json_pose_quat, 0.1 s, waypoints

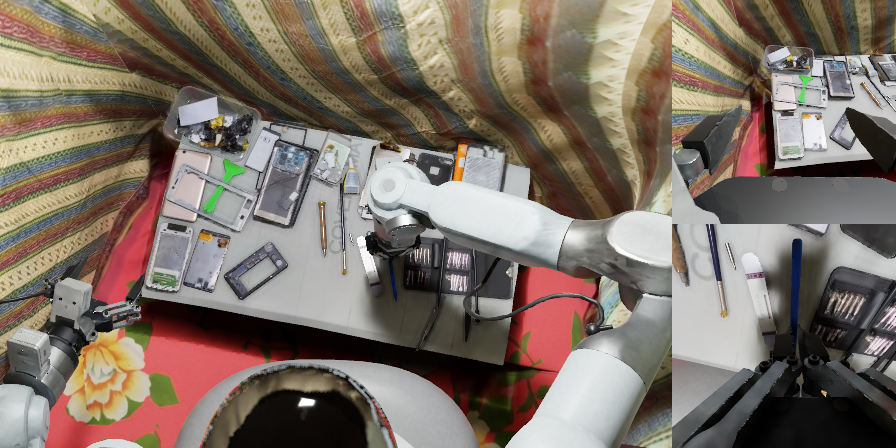R 362 -102 56, -13 -2 -99, 17 -99 0, 5. L 299 338 247, 78 -20 -59, -25 -97 1, 92. Camera 116 -24 1369, 23 2 -97, 3 -100 -1
{"right": {"position": [0.362, -0.102, 0.056], "rotation": [0.004, 0.994, 0.083, -0.065], "gripper": 0.005}, "left": {"position": [0.299, 0.338, 0.247], "rotation": [0.059, 0.884, -0.109, 0.451], "gripper": 0.092}}

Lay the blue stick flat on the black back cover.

{"right": {"position": [0.405, -0.129, 0.069], "rotation": [-0.001, 0.998, 0.024, -0.061], "gripper": 0.000}}
